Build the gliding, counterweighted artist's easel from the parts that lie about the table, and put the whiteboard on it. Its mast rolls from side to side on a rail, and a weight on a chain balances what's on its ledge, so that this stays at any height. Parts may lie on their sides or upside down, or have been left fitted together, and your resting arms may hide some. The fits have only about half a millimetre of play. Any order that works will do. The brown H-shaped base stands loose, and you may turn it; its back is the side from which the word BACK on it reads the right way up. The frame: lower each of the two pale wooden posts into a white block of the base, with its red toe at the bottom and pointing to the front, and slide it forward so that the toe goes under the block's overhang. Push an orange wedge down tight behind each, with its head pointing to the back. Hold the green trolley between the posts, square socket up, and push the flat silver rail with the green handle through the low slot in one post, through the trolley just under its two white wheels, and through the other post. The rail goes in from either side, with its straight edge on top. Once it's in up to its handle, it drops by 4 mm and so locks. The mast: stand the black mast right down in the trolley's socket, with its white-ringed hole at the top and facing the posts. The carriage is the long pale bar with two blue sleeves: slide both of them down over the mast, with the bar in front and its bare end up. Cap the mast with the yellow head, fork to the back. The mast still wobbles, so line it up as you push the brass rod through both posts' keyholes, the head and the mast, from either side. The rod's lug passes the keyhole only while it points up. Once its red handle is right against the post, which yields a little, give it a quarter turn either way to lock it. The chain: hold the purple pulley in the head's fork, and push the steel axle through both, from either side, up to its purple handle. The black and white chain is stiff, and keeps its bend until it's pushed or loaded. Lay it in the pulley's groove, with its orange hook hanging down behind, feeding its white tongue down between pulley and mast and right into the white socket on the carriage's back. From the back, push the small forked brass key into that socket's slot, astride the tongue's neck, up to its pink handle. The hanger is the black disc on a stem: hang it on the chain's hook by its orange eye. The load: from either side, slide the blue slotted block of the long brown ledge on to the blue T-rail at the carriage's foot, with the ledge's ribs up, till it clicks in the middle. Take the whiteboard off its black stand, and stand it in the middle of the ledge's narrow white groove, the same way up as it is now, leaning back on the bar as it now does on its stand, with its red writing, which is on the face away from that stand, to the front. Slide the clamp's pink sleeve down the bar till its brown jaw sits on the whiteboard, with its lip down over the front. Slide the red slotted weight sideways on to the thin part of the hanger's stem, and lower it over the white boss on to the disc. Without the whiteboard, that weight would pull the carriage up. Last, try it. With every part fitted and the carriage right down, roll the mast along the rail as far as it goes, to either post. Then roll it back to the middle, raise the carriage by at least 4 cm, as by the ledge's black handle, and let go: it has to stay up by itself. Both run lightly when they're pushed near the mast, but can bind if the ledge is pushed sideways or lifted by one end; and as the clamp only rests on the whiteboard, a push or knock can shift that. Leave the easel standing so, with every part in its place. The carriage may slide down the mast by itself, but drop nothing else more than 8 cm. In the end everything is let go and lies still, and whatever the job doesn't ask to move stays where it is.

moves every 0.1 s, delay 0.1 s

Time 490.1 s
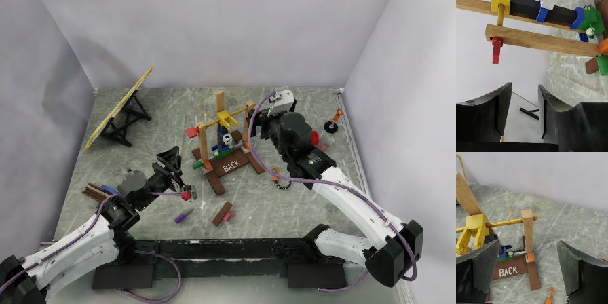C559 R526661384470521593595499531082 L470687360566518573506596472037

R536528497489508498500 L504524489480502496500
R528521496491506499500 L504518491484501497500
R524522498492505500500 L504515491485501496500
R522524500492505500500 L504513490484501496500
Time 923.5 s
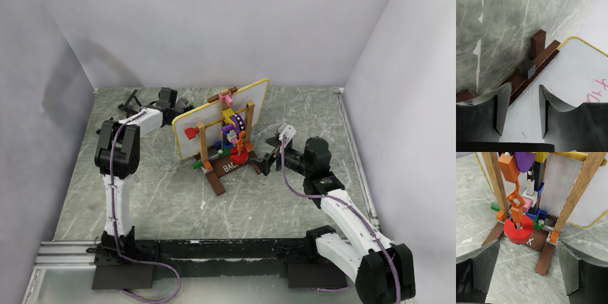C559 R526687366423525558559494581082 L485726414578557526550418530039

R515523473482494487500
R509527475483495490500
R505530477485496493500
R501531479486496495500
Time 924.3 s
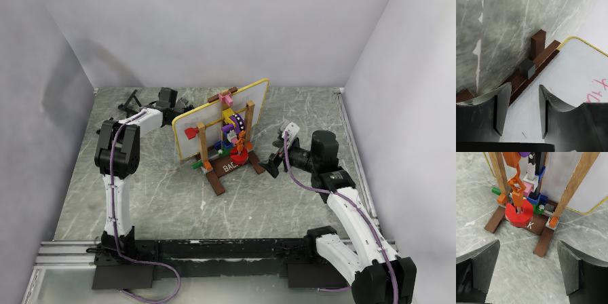C559 R530687363424535555557495582082 L485726414578557526550418530039

R500524485489497497500
R500524486490497497500
R500523486490497497500
R500523486490497497500
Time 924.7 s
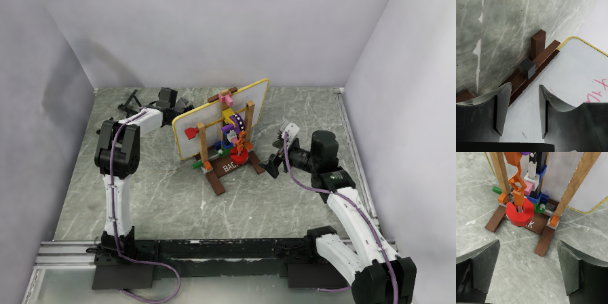C559 R530687363424536554556495582082 L485726414578557526550418530039

R500523486490498497500
R500523486490498497500
R500523487490498498500
R500523487490498498500
R500523487490498498500
R500523487490498498500
R500523487490498498500
R500522487490498498500
R500520488491498498500
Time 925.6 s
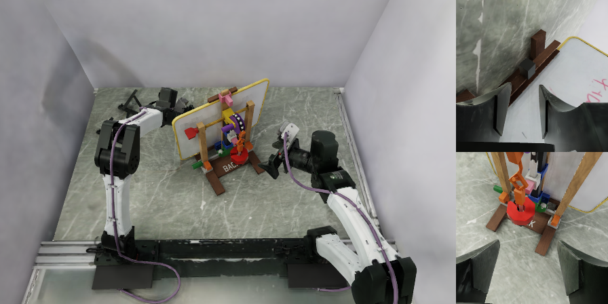C559 R530689362424537553556497583082 L485726414578557526550418530039

R500518490493499498500
R500515492494499498500
R500514493495499498500
R500513494495499498500
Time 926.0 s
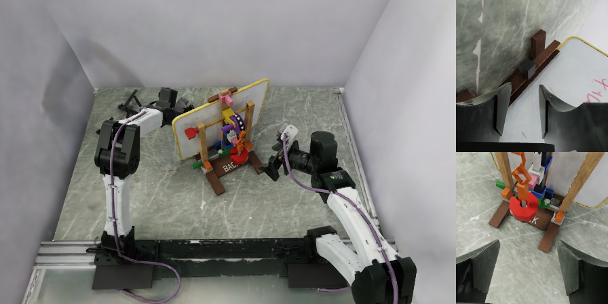C559 R530690361424539551555498583082 L485726414578557526550418530039

R500512494496499498500
R500512494496499499500
R500511495496499499500
R500511495496499499500
R500511495496499499500 L503502502
R500511495496499499500 L506504503
R500511495496499499500 L510507504
R500511495496500499500 L514510505
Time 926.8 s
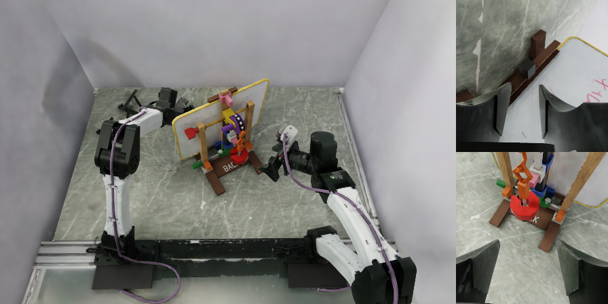C559 R530691361424540551555499584082 L485726414578557526549418530039

R500509496496500499500 L516513506
R500506498 L516513507
R500503499 L512511508
L511508509
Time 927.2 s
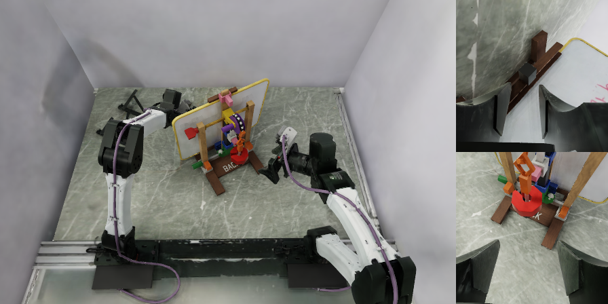C559 R530693360424542549555501584082 L488729414578557524549419531039

L510507509
L510507508
L510508507
L510509507
